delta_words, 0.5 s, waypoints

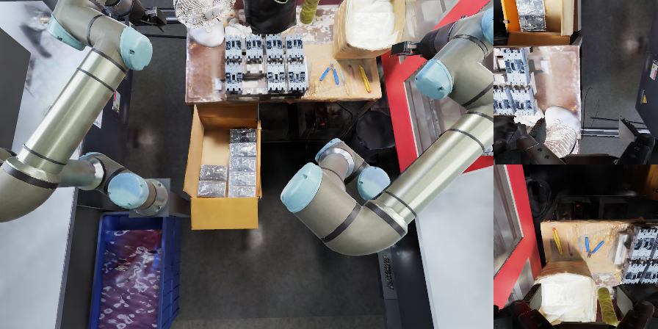R 489 693 524, -2 88 47, -100 -2 -1, 88. L -307 702 617, 8 94 32, -100 8 -1, 88. Camera 1109, 0 97 24, 100 0 0

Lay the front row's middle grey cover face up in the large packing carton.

L right 286 down 123 away 56 tipnear 13 cw 1 tipleft 1
